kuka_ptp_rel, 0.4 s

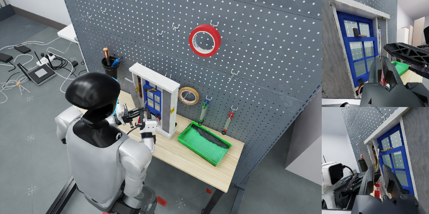R joints -6 5 17 2 16 -29 29, 264 13 254, 74 55 39, 66 -70 -26, 19. L joints -16 31 -34 6 -21 -43 -6, 272 34 232, 72 -64 28, -65 -76 -8, 5. Camera -223 -360 1014, 55 32 -77, 51 -86 0

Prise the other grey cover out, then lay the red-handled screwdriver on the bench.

R: PTP_REL {A1 -2.11, A2 -0.55, A3 1.07, A4 0.24, A5 0.06, A6 0.94, A7 -2.38}
R: GRIP(18.4)
L: GRIP(0.0)
